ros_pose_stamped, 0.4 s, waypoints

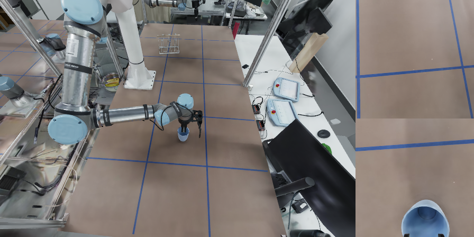R 429 -614 158, 0 14 -99, -2 -99 -14, 38. L 513 641 285, 19 -17 -97, -12 -98 15, 88. Camera 419 -1139 1000, -3 58 -82, 100 6 0
right_pose: {position: {x: 0.4293, y: -0.6144, z: 0.1585}, orientation: {x: -0.997, y: 0.010, z: -0.001, w: 0.071}}
right_gripper: {position: 0.0383}
left_pose: {position: {x: 0.5129, y: 0.6411, z: 0.2855}, orientation: {x: 0.990, y: -0.054, z: 0.099, w: 0.081}}
left_gripper: {position: 0.0876}

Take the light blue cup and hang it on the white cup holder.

right_pose: {position: {x: 0.4298, y: -0.6474, z: 0.1043}, orientation: {x: -0.999, y: 0.007, z: 0.000, w: 0.035}}
right_gripper: {position: 0.0380}
left_pose: {position: {x: 0.5128, y: 0.6410, z: 0.2854}, orientation: {x: 0.990, y: -0.054, z: 0.099, w: 0.082}}
